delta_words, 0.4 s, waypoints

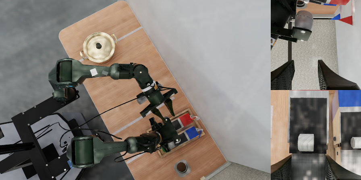R 139 1019 7, 38 90 22, 45 3 -89, 42. L 129 827 63, 55 41 -73, 81 -3 59, 35. Camera 1102, 0 98 20, 100 0 0

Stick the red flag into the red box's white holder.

R right 4 down 1 near 3 tipnear 1 tipright 1 close 42 L right 2 up 3 near 3 tipaway 0 open 1
